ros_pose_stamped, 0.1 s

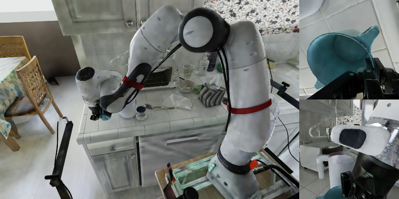R 450 486 313, 32 -1 -95, -81 52 -28, 4. Camera -216 437 925, 73 -26 -63, -34 -94 0
pose: {position: {x: 0.4496, y: 0.4861, z: 0.3130}, orientation: {x: -0.484, y: 0.860, z: -0.084, w: 0.140}}
gripper: {position: 0.0045}

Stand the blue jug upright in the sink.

pose: {position: {x: 0.4473, y: 0.4879, z: 0.3128}, orientation: {x: -0.490, y: 0.859, z: -0.083, w: 0.126}}
gripper: {position: 0.0000}
